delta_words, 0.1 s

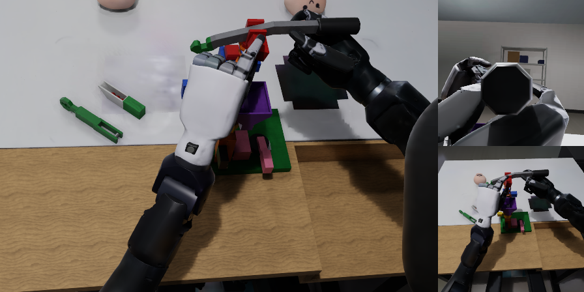R 170 497 531, -90 -41 -16, -15 -6 99, 9, tips -4 100 166, -3 130 182, -16 93 120, -33 96 122, -55 97 120. L 118 504 479, 52 0 85, 0 -100 0, 36, tips 0 108 159, -1 167 168, 8 104 106, 27 105 107, 46 109 110. Camera 849, 11 83 54, 99 -13 0

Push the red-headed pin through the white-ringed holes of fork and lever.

R right 1 away 2 cw 1 close 9t500500500i500500500 L left 8 down 3 near 8 tipaway 0 open 6t500501500i500500500
